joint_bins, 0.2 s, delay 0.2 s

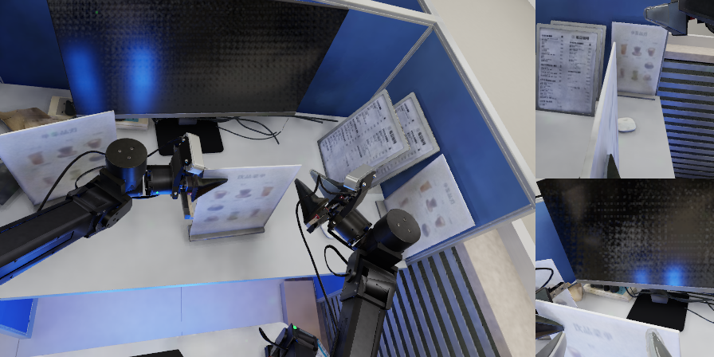R joints -31 48 51 -7 -64 8, 290 -293 373, 84 53 -7, 51 -83 -23, 50. L joints -41 108 80 26 45 -1, 337 -141 293, 7 -100 -4, -99 -8 9, 3. Camera 10 -7 878, 46 -33 -82, -15 -94 30

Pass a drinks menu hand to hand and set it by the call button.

162 155 141 151 113 124 146 147 127 127 125 169 128 1
